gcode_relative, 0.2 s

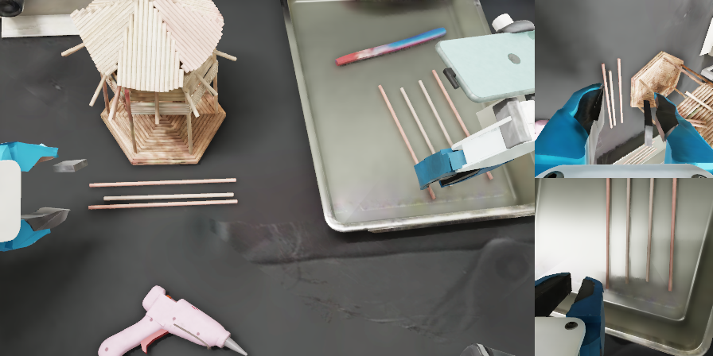R 253 -296 62, 23 19 -96, 15 -98 -16, 15. L 276 135 110, 43 -36 -83, 86 -11 50, 28. Camera 5 32 697, 39 -18 -90, -19 -98 11

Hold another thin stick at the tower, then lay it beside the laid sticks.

T1 G91 G1 X-0.9 Y0.3 Z-1.0 A0.1 B0.3 C0.0 S15.2
T2 G91 G1 X-0.6 Y1.2 Z3.2 A-0.3 B-1.0 C-0.2 S28.0
